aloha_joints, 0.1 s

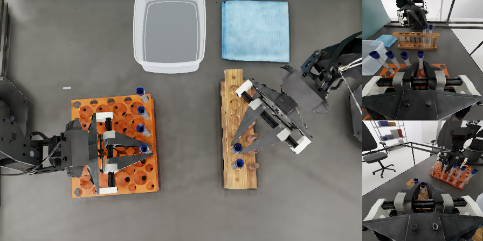R joints -16 6 58 -67 -63 25, -72 -99 122, -65 72 -25, 74 67 1, 13. L joints -27 12 62 -36 -59 11, -77 82 76, 9 -95 -31, -100 -9 -1, 11. Camera -137 -5 688, 19 2 -98, 0 -100 -3
[-0.477, 0.214, 1.078, -0.635, -1.029, 0.198, 0.17, -0.274, 0.099, 1.016, -1.175, -1.092, 0.432, 0.21]

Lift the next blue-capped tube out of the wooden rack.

[-0.477, 0.205, 1.094, -0.619, -1.034, 0.181, 0.39, -0.272, 0.098, 1.019, -1.176, -1.086, 0.435, 0.00]
